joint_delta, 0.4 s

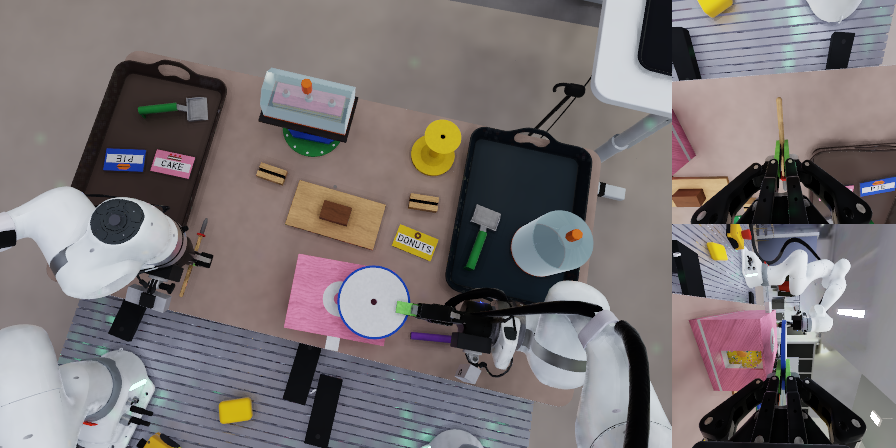R joints 8 -10 -16 -163 77 87 117, 297 -188 150, -4 100 -1, 0 1 100, 8. L joints -57 -35 32 -161 23 129 140, 303 259 75, 0 0 -100, 3 100 0, 7. Camera 232 -73 1048, 21 5 -98, 22 -98 0

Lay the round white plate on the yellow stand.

R499490500513499495522492 L500500500500500500500493
